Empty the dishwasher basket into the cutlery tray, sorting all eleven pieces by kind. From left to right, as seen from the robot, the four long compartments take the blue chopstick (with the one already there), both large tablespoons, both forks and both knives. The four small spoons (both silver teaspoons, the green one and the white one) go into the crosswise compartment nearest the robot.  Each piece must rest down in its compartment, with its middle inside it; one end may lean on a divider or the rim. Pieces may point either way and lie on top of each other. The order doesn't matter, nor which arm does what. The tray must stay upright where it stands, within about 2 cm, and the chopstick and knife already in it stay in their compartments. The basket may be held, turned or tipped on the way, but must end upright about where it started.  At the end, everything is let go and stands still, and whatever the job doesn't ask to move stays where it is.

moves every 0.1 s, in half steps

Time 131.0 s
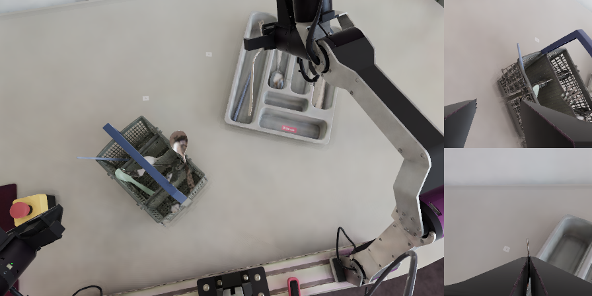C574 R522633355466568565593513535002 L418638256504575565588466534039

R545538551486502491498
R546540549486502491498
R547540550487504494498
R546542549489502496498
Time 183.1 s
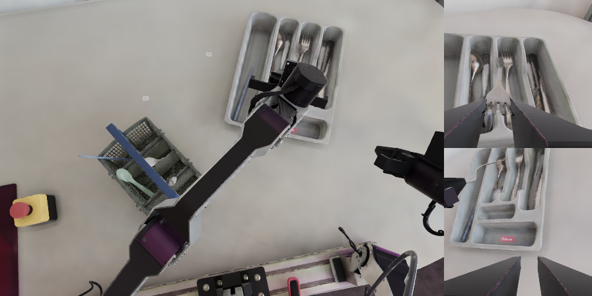C574 R577636287478576561593535491015 L540651337528557578595498468023

L553564531521498494490
L546572527521498494490
L538572520518496495490
L524558511511496497490
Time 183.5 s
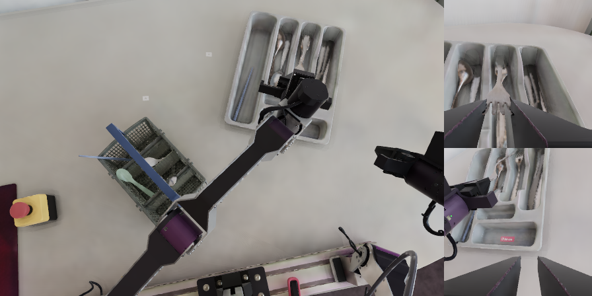C574 R577636287478576561593535491015 L546661343527545585596498471023

L519548508511498499490
L514536509511498497490
L513532506509498497490
L511530504507498498490
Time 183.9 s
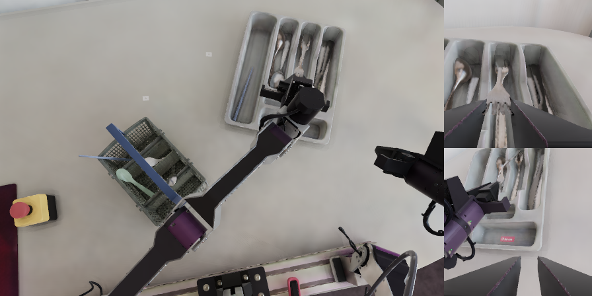C574 R577636287478576561593535491015 L548667345526539589596499473023

L512528502507500498490
L513522500507500498490
L510520501
L511520499505500497490
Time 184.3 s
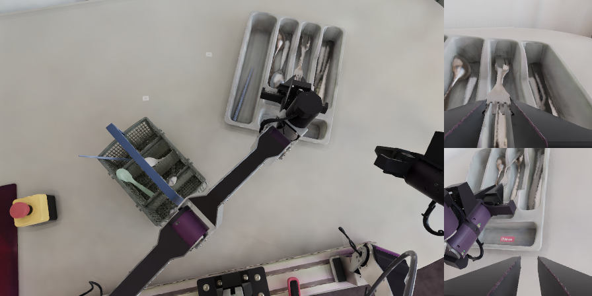C574 R577636287478576561593535491015 L549671346525535590596499473023

L508518500
L509518499
L507516498
L507508496
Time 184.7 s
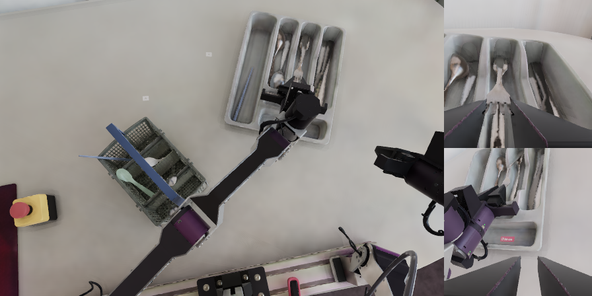C574 R577636287478576561593535491015 L549673347526534591596498473023

L506504495
L506504495
L506504495
L506506495
L506504495
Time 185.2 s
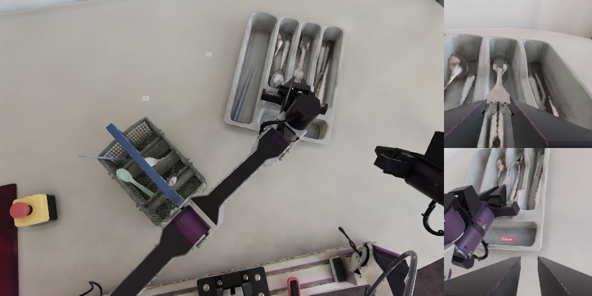C574 R577636287478576561593535491015 L549673347526534591596498473023

L503504497
hold
hold
hold
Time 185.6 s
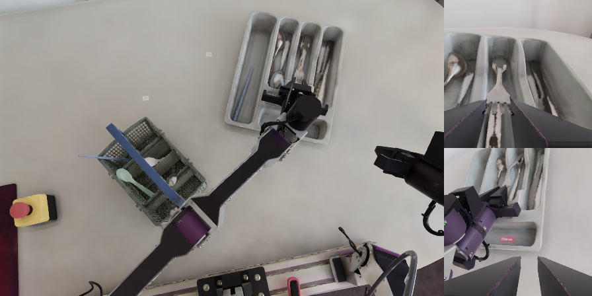C574 R577636287478576561593535491015 L550673346526534590596498473023

L500498500502500499514
L500498500502500499508
L500502500500500500505
hold
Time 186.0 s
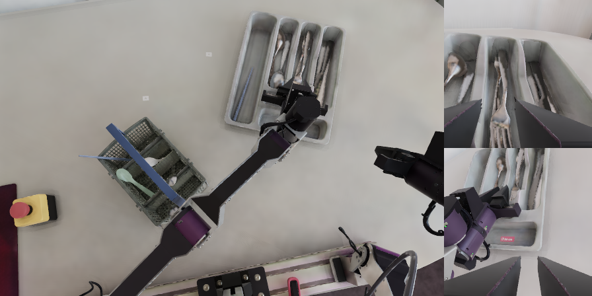C574 R577636287478576561593535491015 L550673346526533591596498473030

hold
hold
hold
L499486498
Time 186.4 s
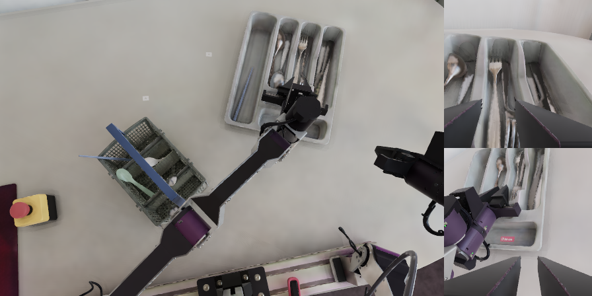C574 R577636287478576561593535491015 L550673346526533591596498473030

L497468495
L488448498497500503500
L480440502494502506500
L462444507490506512500
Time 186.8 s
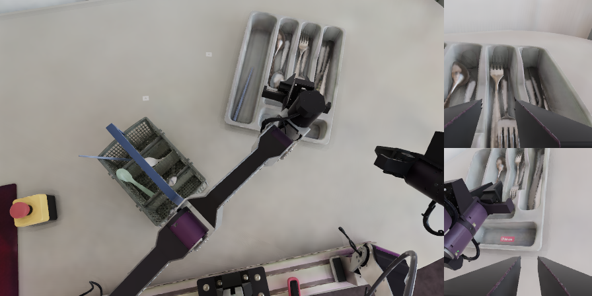C574 R577636287478576561593535491015 L549666345527537589596501471030

L446452513487506515500
L423462518482504518500
L419466517482506519500
L419470511482508519500
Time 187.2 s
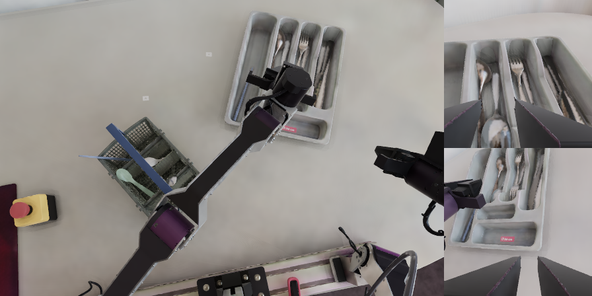C574 R577636287478576561593535491015 L537661347526551582593510465030

L419472506482508518500
L418476502482508518500
L416476501485508516500
L419476498487510515500
